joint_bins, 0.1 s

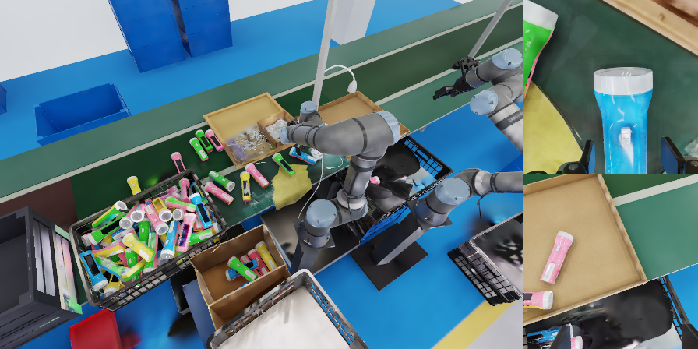R joints -72 -54 -111 -78 81 15, 378 -367 415, 47 -1 -88, 1 -100 2, 87. L joints -81 -97 -123 -50 90 -41, 469 244 64, 0 0 -100, 76 -65 0, 56. Camera -461 643 1186, 58 -11 -81, -18 -98 0

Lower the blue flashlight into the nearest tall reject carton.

128 128 128 128 128 128 254 128 127 127 130 128 128 163
